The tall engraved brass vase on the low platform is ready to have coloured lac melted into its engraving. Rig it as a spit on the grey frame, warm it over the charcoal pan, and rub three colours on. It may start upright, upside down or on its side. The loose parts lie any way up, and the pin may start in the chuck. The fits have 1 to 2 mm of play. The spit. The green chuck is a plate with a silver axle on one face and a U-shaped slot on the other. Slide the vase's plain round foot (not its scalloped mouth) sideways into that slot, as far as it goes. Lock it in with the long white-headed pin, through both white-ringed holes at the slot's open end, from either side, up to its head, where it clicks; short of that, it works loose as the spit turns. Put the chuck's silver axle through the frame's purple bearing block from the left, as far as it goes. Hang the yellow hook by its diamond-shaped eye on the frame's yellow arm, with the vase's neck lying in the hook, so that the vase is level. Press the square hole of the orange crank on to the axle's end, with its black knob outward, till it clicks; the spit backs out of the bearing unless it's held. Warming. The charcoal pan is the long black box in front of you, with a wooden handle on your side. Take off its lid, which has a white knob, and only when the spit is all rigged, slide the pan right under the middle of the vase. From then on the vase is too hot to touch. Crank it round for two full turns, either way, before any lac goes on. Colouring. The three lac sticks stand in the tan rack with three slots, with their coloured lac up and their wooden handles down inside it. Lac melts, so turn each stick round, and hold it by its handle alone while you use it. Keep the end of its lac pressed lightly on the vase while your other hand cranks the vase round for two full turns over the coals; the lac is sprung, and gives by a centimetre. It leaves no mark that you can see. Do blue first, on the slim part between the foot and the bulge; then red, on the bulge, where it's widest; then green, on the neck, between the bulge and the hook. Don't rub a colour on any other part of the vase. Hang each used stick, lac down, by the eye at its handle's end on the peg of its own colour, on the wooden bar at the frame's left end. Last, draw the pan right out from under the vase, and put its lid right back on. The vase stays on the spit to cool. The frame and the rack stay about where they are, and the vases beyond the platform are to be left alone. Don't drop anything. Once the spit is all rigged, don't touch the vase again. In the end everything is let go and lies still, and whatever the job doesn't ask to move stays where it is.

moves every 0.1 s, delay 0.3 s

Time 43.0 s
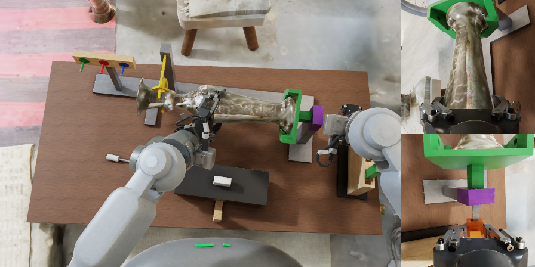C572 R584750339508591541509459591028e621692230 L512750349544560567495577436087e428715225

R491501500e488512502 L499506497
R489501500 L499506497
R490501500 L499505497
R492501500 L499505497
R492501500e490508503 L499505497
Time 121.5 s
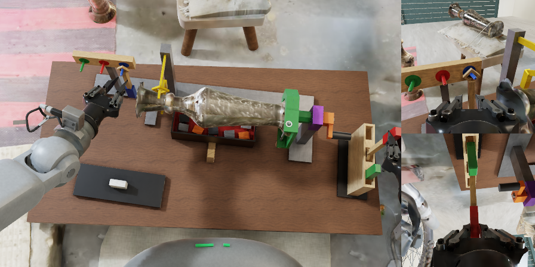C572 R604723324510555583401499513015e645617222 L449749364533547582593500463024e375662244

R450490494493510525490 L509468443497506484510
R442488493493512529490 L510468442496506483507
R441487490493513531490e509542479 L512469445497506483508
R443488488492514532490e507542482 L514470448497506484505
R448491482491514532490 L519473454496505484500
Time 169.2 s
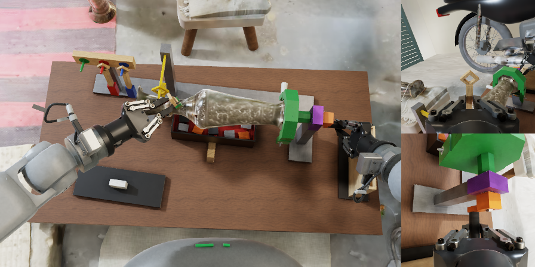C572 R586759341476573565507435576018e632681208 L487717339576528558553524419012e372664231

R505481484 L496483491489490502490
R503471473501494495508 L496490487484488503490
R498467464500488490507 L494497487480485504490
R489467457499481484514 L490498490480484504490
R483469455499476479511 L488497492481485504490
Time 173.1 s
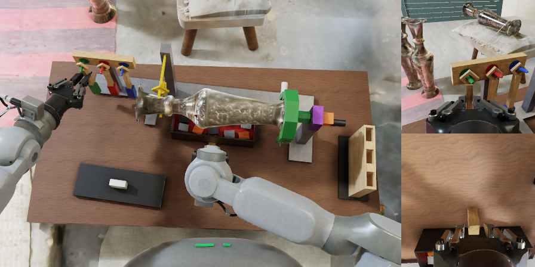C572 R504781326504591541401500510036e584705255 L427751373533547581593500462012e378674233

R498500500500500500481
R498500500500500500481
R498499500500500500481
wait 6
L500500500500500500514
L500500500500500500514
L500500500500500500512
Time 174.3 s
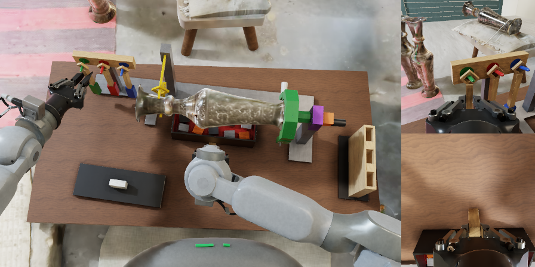C572 R505782326505591540401501510020e583705256 L427752373533548581593500462012e378675233

hold
hold
hold
hold
L496494490
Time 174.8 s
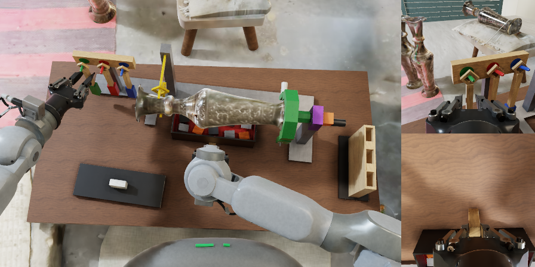C572 R505782326505591540401501510020e583705256 L427752373533548581593500462024e378675233

L492488479
L490486469500503501500
L494486463500506501500
R501498494498500500490 L500500460498514502507
R502497488496500500490e506495505 L508512460498522503507
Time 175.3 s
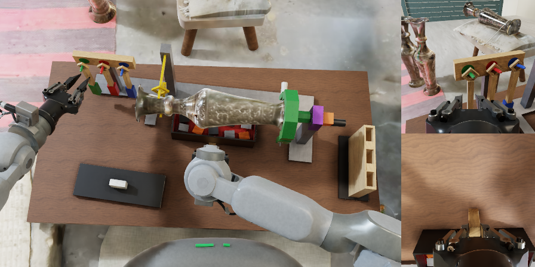C572 R505782326505591540401501510020e583705256 L424750367534548581592500462024e375670230

R503498477494501501490e510495503 L505523460497525505511e499498497
R506500470492501501490 L504527459497526505508e502507500
R506501464491501501490 L504524462498526504511
R506502463490501501490 L504525463497526505508
R506502463490501501490e512496499 L505525464497526505510
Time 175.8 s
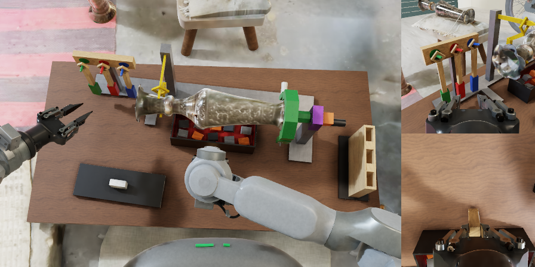C572 R505781320504594534401500510020e585703257 L428753345558552563572503431033e370661226

R507502464490501501490e513493502 L506525464498526504507
R508502464490500500490 L506525463498526504505
R507502463490501500490 L506525463497526505500
R506502462490501501490 L507522466497524504500
R506501463490501501490e514489507 L507520469498522503500e515519515
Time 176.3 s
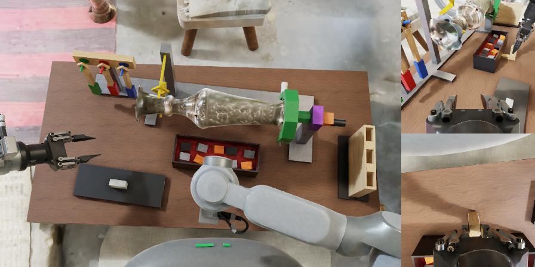C572 R506781302502598517401500511020e590702256 L433766323576560524528503404045e374668231

R506501469492501500490e514485514 L504515478499516503500e511514510
R508503476494500499490 L504508488499510501500
R506503484496500500490 L501503495500505501500
R505502493e505496502 L501502499
R505503495e503496503
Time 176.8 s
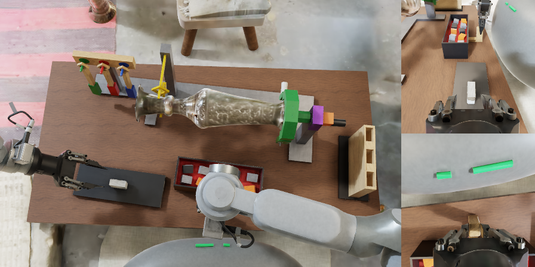C572 R507781286500600502401499512020e594700257 L436776306575565491488500401046e380676238

R504503496
R504502496
R504502496
R504502496
R504502497
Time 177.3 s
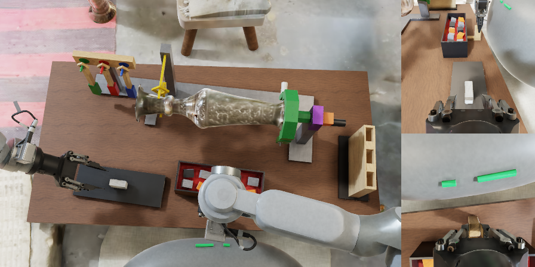C572 R508781284499600500401499512020e595698258 L436777306575566489486500401046e381677240

R504502497
R504502497
R504502497
R503502497
R503502498
R503502498
R503502498
R503502498
R503502498
R503502498
R503502498
R503502498499500499516 L506506499500500500494
R503502498499500499516 L513511498499500500494
R502489500500500499514e504485517 L520515497499500499491
R499474503e506478525 L519516497500500499493
R504463507503499501500 L515513497500500500495
R510460505503499502500 L513510498
R529464510504499502500e537461511 L508505499500500499464
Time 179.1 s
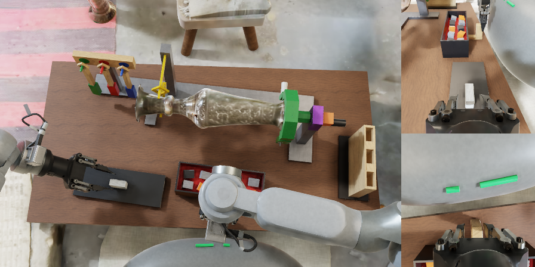C572 R509778282500600498401501513035e597695261 L441781305575565489486500401039e383679240

R545471512505499502500e550456498 L504502499499500499464
R557476512505500502500 L499500500500500500476
R559476512505500502500 L500500501500500500483
R556476513505501502500 L500500501500500500483
R551477513505501502500e544456467 L500500501500500500483
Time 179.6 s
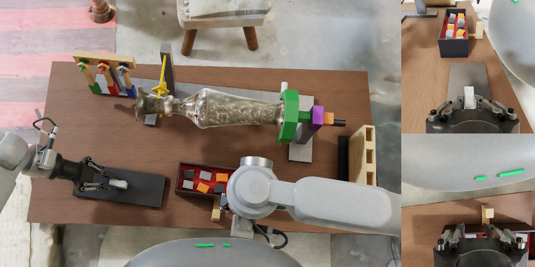C572 R521762286497600503401496512036e612678265 L445785304575565489486499401018e385681240

R537483510504501501500e530464476 L501487500e492489500
R527489505503500500500 L501474500e486482496
R511495502 L503460502
R504497503 L508454501
R499498503 L517458500
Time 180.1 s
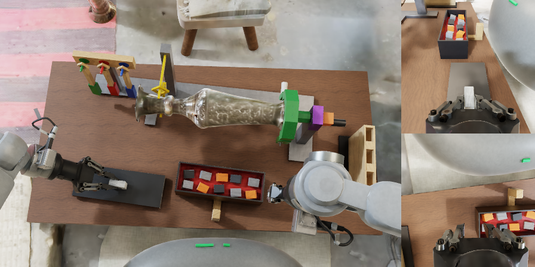C572 R544752290493599509401492513036e633661251 L445782304575565489486499401018e383679240

R499498503 L524464500
R499498503e500492505 L542477500
R499498503e500491506 L552488501
L565495499
L569498499
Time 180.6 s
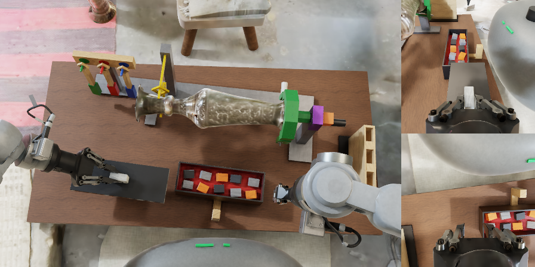C572 R546751290493599509401492513036e635658249 L452764304574566489487499401018e377671237

R499498502 L571498500501500498490e522532507
R499498502 L570498500e526534507
R499499502 L565498500
R499499502e500493504 L559499500
R499499502e500492505 L549502500
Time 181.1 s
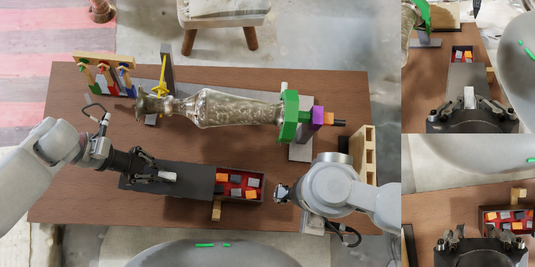C572 R547751290493599510401492512036e635656250 L483764305574566490487499401018e384680241

L542504499
L530504500e520517503
R499499501 L523503500e517514501
R498499502 L512501500
R499499501 L504499501
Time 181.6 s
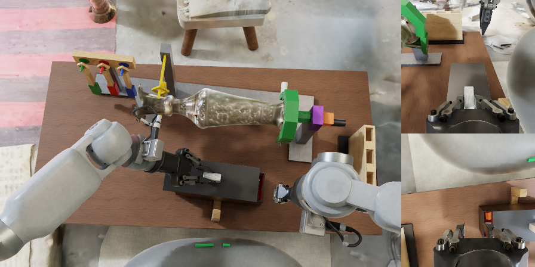C572 R547751290493599510401492512036e635654251 L509765304575565490487500401018e396691246

hold
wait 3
L500504501
L501508501
L501510500
L501510498
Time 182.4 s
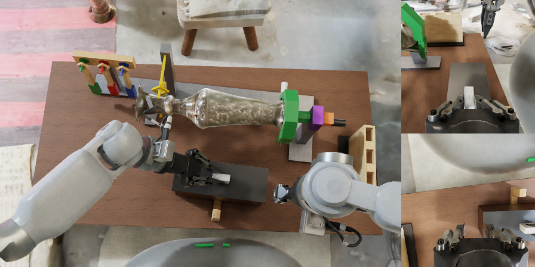C572 R547751290493599510401492512036e635654251 L513766304575565490487500401018e399695246

L501510498
L501510499
L500507500
L501502500
hold
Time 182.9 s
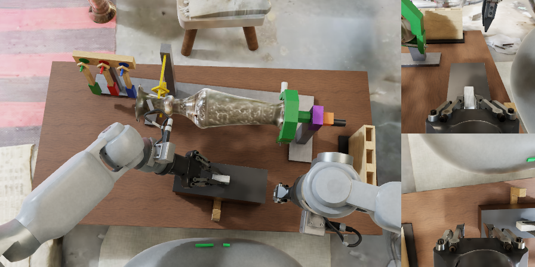C572 R547751291493599510401492512036e635654251 L514771304575565490487500401018e401696246

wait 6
L500500500500499500516
L499500500500499500516
L499500499500500500514
L499500499500500500505
hold
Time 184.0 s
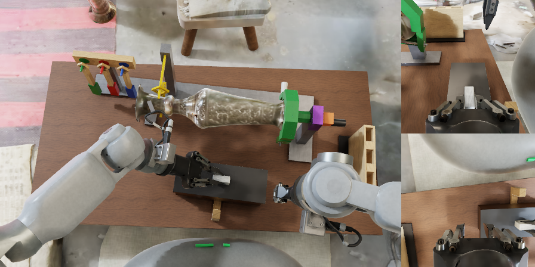C572 R547751291493599510401492512036e635654251 L514772304575565490488500401024e401696246

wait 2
L489491501
L480482503
L470469506
L467460506
L468456507
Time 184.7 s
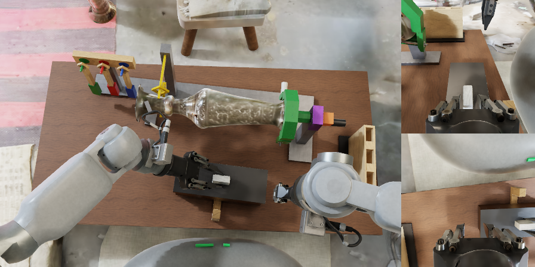C572 R547751291493599510401492512036e635654251 L511770304575565490488500401032e399695245

L472456505
L480466503e488488495
L487477503e494494496
L495490499
L498497499
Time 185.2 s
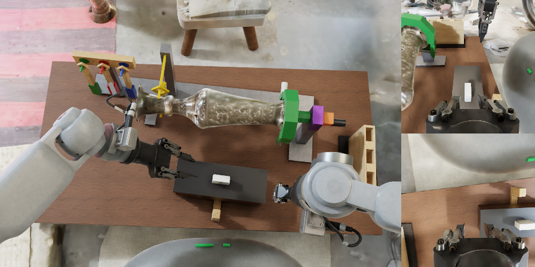C572 R547751291493599510401492512036e635654251 L495751307575565491488500401032e388684242

hold
hold
hold
hold
hold
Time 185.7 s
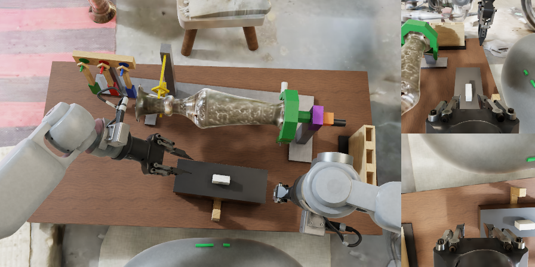C572 R547751291493599510401492512036e635654251 L493747308575565491488500401032e386683241

hold
hold
hold
hold
hold
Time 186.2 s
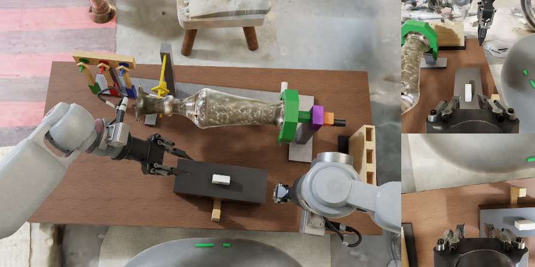C572 R547751291493599510401492512036e635654251 L493747307575565491488500401032e386683241

hold
hold
hold
hold
hold
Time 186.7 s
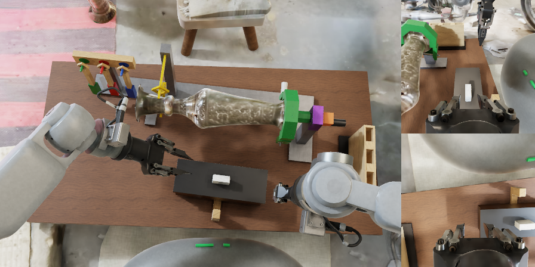C572 R547751291493599510401492512036e635654251 L493747307575565491488500401032e386683241

done
